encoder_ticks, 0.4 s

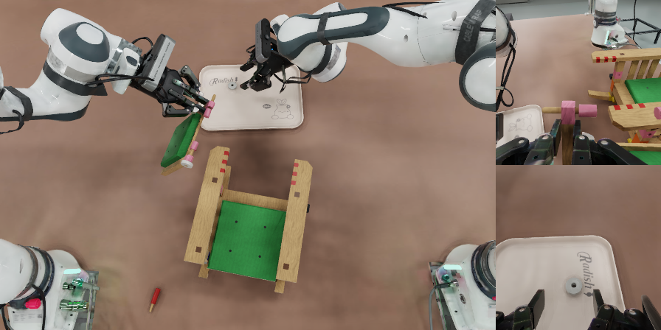R joints 11 54 34 -92 39 160 -96, 557 34 56, -1 71 -71, 100 1 0, 56. L joints -13 1 -17 -137 -75 123 131, 359 122 237, -25 -80 -55, -95 30 -1, 14. Camera -82 7 1034, 35 2 -94, -1 -100 -2
2176,2663,2434,1005,2487,3869,950,56,1901,2056,1856,489,1199,3448,3541,14

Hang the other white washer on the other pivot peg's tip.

2179,2671,2433,1015,2475,3871,955,56,1901,2056,1856,489,1199,3448,3541,0
